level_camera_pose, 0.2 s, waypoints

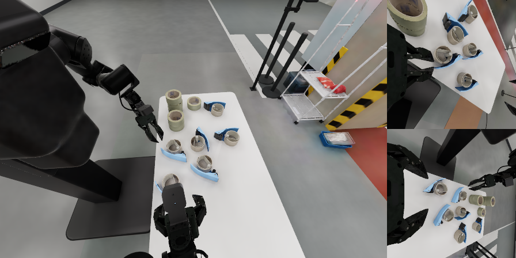R -50 546 98, -15 79 60, 97 0 25, 95. L -182 634 397, 40 82 -40, -71 0 -71, 19. Camera 717, 0 80 60, 100 0 0
R488637274485579560597500525095 L454659349540582460429500429019

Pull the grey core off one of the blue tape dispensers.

L451659349541582460431500428018
